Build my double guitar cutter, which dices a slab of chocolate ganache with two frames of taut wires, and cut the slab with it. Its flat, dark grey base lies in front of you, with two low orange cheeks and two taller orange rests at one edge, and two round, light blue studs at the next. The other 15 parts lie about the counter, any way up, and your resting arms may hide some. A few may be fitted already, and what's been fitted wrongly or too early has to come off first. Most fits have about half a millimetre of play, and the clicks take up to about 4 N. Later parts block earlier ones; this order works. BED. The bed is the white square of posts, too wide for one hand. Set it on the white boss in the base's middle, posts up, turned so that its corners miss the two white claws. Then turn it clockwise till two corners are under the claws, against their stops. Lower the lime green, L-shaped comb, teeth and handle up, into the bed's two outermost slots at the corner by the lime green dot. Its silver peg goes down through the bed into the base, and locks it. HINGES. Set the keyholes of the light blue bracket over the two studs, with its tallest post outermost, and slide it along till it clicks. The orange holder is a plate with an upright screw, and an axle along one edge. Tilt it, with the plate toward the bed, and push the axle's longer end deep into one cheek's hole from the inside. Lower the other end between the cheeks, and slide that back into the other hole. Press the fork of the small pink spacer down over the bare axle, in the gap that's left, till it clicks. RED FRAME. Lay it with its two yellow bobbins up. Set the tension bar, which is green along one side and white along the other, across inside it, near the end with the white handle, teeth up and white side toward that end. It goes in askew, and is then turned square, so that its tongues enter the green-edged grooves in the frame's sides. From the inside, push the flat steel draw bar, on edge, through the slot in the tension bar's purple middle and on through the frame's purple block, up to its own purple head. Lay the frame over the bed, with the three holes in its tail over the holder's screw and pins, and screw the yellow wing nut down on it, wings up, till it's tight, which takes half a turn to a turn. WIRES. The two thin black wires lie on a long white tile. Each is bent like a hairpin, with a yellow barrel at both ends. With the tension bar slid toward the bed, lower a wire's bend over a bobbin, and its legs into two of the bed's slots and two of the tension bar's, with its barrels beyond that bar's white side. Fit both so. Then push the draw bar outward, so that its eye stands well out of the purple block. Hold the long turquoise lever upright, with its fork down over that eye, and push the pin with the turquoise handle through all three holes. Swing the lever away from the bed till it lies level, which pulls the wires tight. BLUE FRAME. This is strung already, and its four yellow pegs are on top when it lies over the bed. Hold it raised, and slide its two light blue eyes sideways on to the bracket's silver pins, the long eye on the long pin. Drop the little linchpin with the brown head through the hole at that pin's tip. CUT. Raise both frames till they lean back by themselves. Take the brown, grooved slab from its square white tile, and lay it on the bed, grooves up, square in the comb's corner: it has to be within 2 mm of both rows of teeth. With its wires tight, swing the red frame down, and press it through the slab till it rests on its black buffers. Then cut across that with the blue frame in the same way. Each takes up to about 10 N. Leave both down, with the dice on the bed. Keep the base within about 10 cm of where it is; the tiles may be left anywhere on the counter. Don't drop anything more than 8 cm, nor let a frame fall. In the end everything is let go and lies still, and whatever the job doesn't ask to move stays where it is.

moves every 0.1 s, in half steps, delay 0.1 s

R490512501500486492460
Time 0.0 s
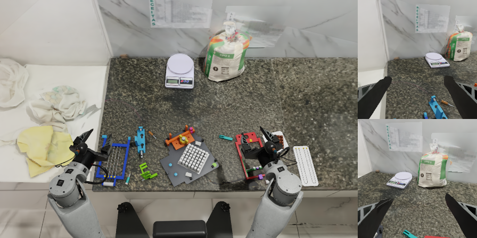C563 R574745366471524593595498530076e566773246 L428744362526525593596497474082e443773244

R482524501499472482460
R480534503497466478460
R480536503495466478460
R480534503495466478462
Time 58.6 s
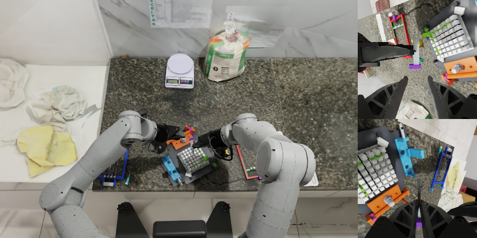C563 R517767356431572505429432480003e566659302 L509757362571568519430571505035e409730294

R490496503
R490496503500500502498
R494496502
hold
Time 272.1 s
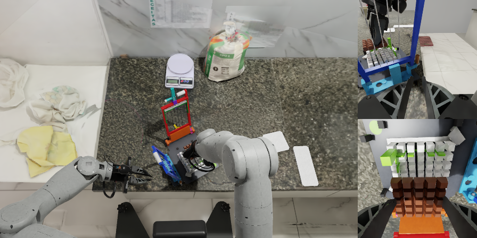C563 R520791361483594530413500451068e545660304 L477784327592538498499499400019e388713271

R493508490
R502510492
R506514494
R508514496
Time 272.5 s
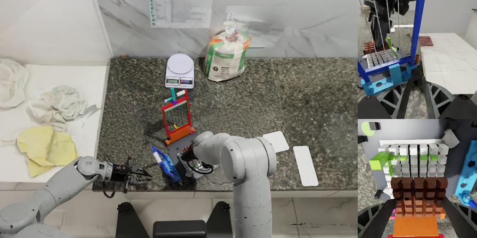C563 R519793359483594530413500451068e544660305 L477784327592538498499499400019e388713271

R508512496
R508512496
R506510496
R506506498
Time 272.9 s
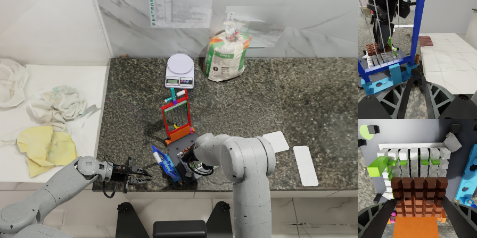C563 R520795358483594530413500451068e544661305 L477784327592538498499499400019e388713271

R504502500
R504500500
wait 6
R504510498500498500500
R508518498
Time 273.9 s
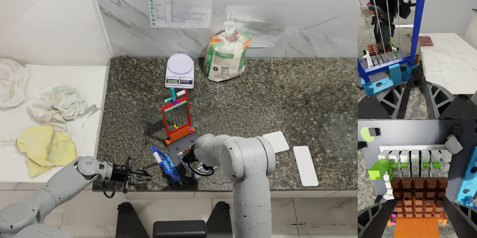C563 R520795359483594530413501450068e544662306 L477784327592538498499499400019e388713271

R506518496
R502514498
R500514500
R500512500
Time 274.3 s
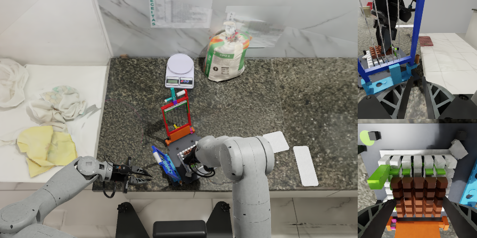C563 R521799358483594530413500450068e544664307 L477784327592538498499499400019e388713271

R502506500
R506502500
R508502500
R508502498
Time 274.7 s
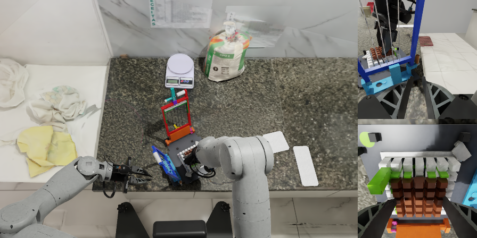C563 R522799358483594530413500450068e545665307 L477784327592538498499499400019e388713271

R506504498
R504508498
R504508498
R504504500
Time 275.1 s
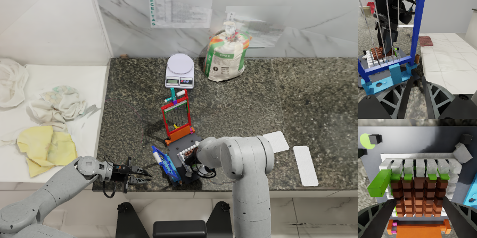C563 R522800358483594530413500450068e545665308 L477784327592538498499499400019e388713271

R504502500
R504502500
R504502500
R504502500
R502502500
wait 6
R502502500498500498514
R502502500498500498512
R502502500500498500507
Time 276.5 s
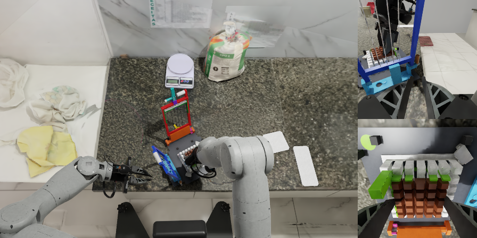C563 R523800358484594529413500450079e545665308 L477784327592538498499499400019e388713271

hold
hold
hold
R498468496
R500436496500502502500
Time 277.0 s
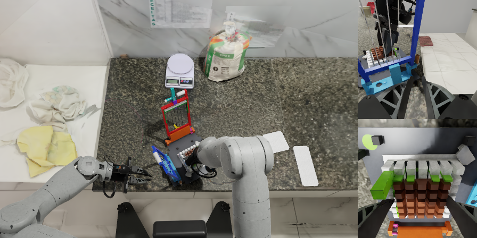C563 R523799357483594528414500449079e545662306 L477784327592538498499499400018e388713271

R496404508502506504460
R493392512500510506460
R489384521500512508464
R491382521500514508483
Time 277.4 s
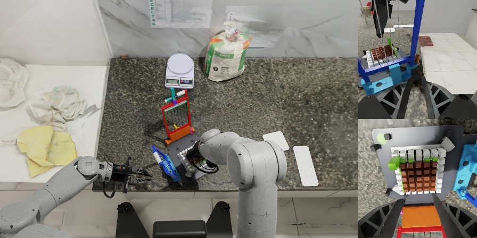C563 R523779358482594529410497456036e548651297 L477784327592538498499499400018e388713271

R491382523500514506493
R489380525500514506500
R489380525502514508500
R489380525502514508500
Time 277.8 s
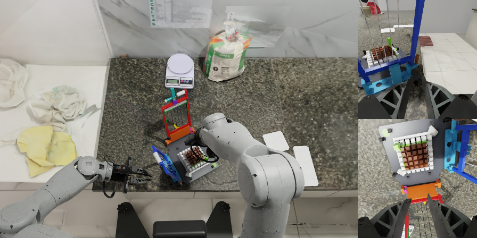C563 R521753362481594529406491468030e550641284 L477784327592538498499499400018e388713271

R490382527500516508500
R490382531501518510500
R488408537501524512500
R489436545499532514500
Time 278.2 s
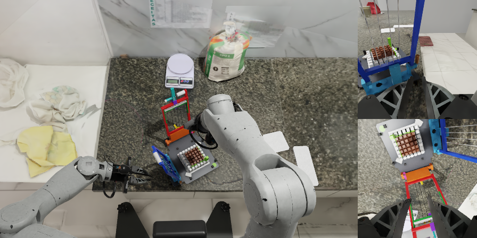C563 R519735366478593530403484481030e550638279 L477784327592538498499499400018e388713271

R491468545497534514500
R491484545497534512500
R490496541497534512500
R491498543497534512500
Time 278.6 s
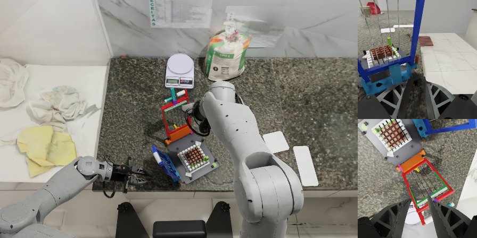C563 R516730374476591533404473506030e545640281 L477784327592538498499499400018e388713271

R493500543495534514500
R491500543497534514500e502516528
R493500543497534512500e508516528
R484500539495534514500
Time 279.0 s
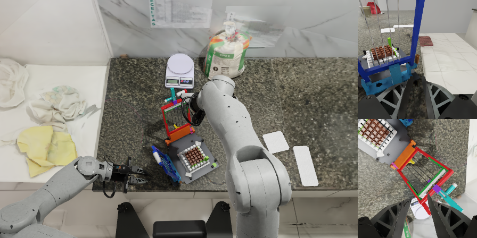C563 R514730383476590536412464531030e542643286 L477784327592538498499499400018e388713271

R484500541495532514500
R486502541495532514500
R486504541497534514500
R484506541497534514500
